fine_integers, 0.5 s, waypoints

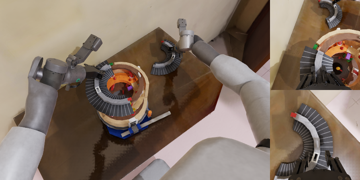R 525 -578 63, 37 -33 -87, -66 -75 0, 38. L 556 -134 259, 19 -64 -74, -96 -29 0, 16. Camera 130 48 901, 37 -31 -88, -65 -76 0
52493,-57816,6311,26880,-10131,7170,3753,55591,-13406,25857,20733,-15463,8036,1577

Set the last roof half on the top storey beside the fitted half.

53951,-59039,2800,26880,-10151,7166,3840,55622,-13437,25866,20721,-15467,8047,0
